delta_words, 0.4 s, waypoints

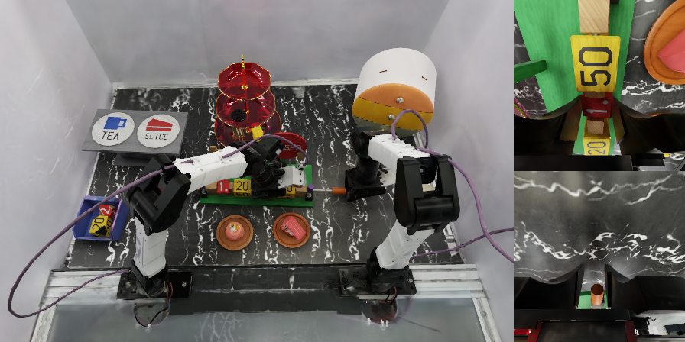R 273 918 454, 15 98 -8, -1 -8 -100, 34. L 10 904 461, 39 92 7, -2 9 -100, 44. Camera 940, -2 86 51, 100 2 0

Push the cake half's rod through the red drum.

R right 0 tipaway 0 close 27 L right 0 close 9
